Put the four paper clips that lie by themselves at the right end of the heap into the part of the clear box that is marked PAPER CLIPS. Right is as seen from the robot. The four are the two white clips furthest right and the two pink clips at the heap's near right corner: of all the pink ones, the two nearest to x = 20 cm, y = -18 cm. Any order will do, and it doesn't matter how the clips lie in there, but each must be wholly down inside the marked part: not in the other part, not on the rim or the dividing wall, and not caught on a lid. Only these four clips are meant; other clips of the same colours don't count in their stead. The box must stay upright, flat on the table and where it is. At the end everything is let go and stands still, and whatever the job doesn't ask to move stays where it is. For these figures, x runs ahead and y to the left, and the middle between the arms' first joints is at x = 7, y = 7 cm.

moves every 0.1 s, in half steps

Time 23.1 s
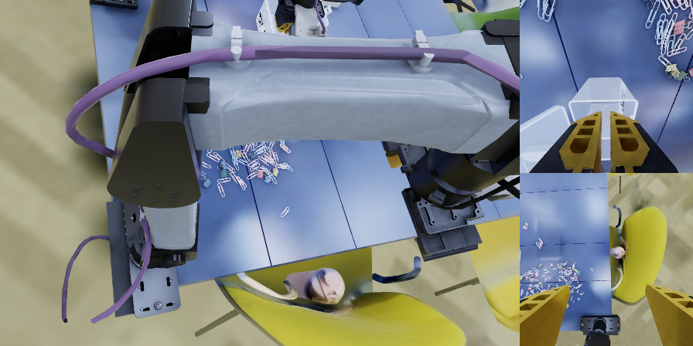C557 R586583290544589511522501402093 L574642416498600500401498485006

L506512498
L504504500
hold
hold
hold
hold
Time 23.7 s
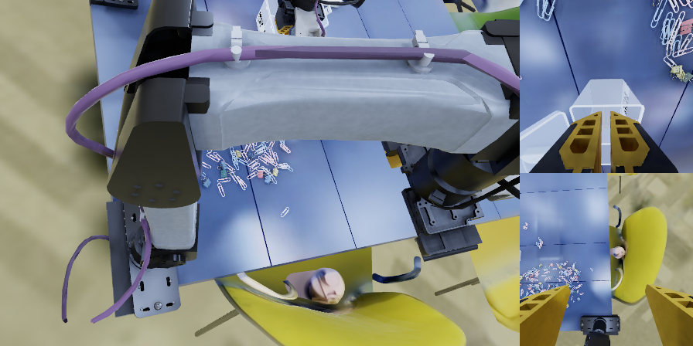C557 R586583290544589511522501402093 L574643416499600500401499485006

L498500500500500500514
L498500500500500500506
hold
hold
hold
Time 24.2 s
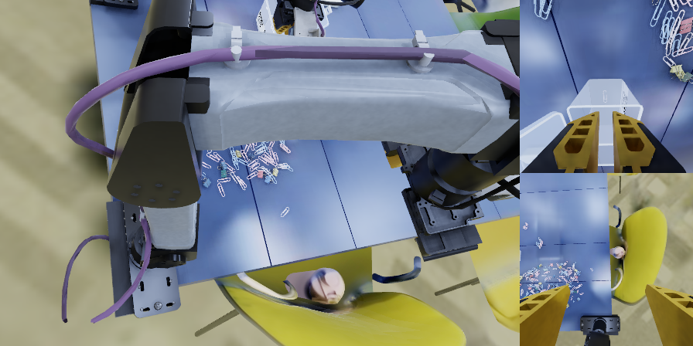C557 R586583290544589511522501402093 L574643417499600501401499485013

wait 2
L500486500
L500474500
L500456500500500500508
L500438500500500500508
L500416492500500500505
L496406486
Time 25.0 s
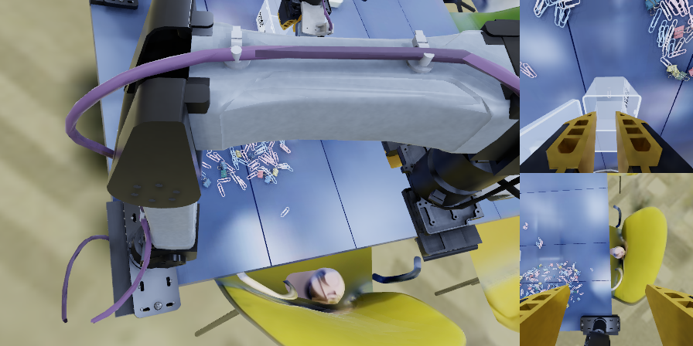C557 R586583290544589511522501402093 L576636416501600500401501485020

L493422460498500504500
L490444436496500506500
L485470418496500508500
L485492410488500510500
L487500408480498509500
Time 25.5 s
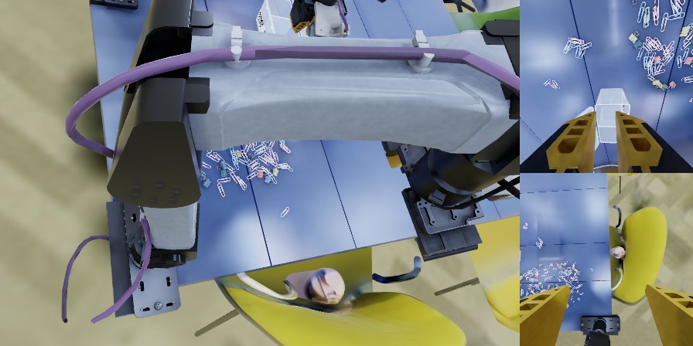C557 R586583290544589511522501402093 L578629404503600498401503488020

L493498406474498507500
L496492424476498505500
L501492416472498503510
L503496406470498501510
L506498390466500497505
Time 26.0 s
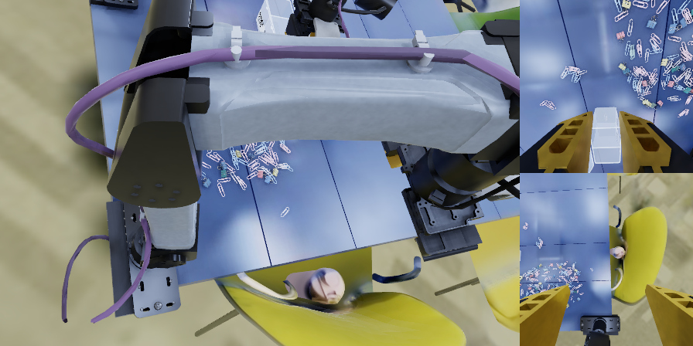C557 R586583290544589511522501402093 L577630391500599489401499488030

L507496406470500497500
L509496404468500497500
L511498402466500497500
L510504390464502497500
L507500404468502497500
